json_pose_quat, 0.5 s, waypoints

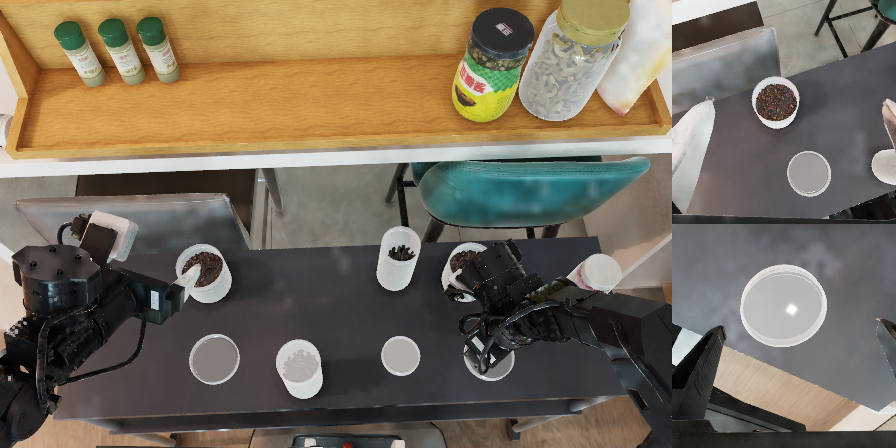R 241 -217 -73, 15 0 -99, 64 -76 10, 100. L 274 250 137, 78 -23 -58, -28 -96 0, 100. Camera 6 15 776, 45 1 -89, 2 -100 -1
{"right": {"position": [0.241, -0.217, -0.073], "rotation": [0.029, 0.936, 0.343, 0.071], "gripper": 0.100}, "left": {"position": [0.274, 0.250, 0.137], "rotation": [0.064, 0.879, -0.127, 0.456], "gripper": 0.100}}

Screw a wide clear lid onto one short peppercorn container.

{"right": {"position": [0.226, -0.225, -0.088], "rotation": [0.005, 0.939, 0.345, 0.003], "gripper": 0.101}, "left": {"position": [0.274, 0.250, 0.136], "rotation": [0.063, 0.879, -0.128, 0.455], "gripper": 0.101}}
